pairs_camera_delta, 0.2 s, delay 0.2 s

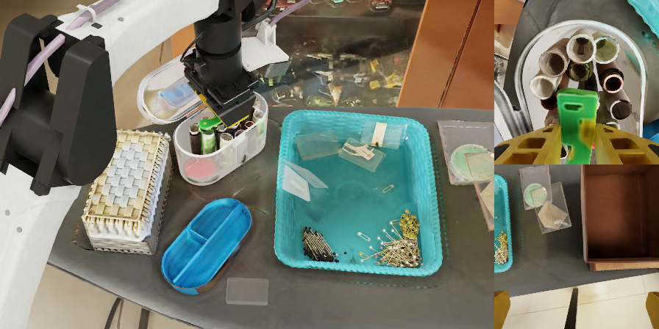R 419 -11 519, 8 17 98, 98 16 -11, 94. L -33 -75 848, 1 56 83, 60 66 -45, 20. Camera 709, 0 -61 -79

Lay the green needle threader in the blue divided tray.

R: position x=+0 y=+0 z=+0 | L: position x=+4 y=+16 z=-47 rotation rx=+1.2 ry=+8.5 rz=+9.3 grip=-5
